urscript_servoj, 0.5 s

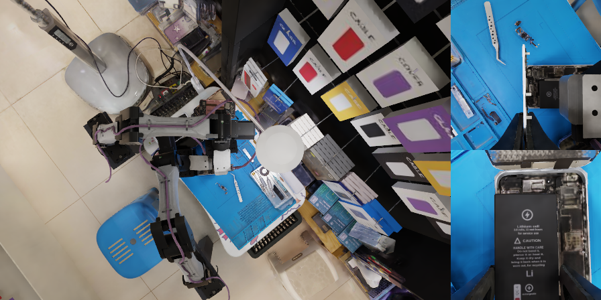R joints 67 130 93 -57 27 100, 227 35 31, 40 -23 -89, -52 -86 -1, 47. L joints -35 129 120 -81 28 84, 311 -6 152, -27 -38 -89, -86 50 5, 2. Camera 306 -35 1195, 3 4 -100, 82 -58 0
servoj([1.1766, 2.2608, 1.6243, -1.0017, 0.4727, 1.7394]) # right
rq_move(122) # right
servoj([-0.6124, 2.2466, 2.0872, -1.4178, 0.4859, 1.4718]) # left
rq_move(249) # left

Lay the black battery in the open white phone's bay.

servoj([1.1700, 2.2704, 1.6168, -1.0015, 0.4767, 1.7201]) # right
rq_move(138) # right
servoj([-0.6124, 2.2490, 2.0833, -1.4096, 0.4860, 1.4719]) # left
rq_move(252) # left
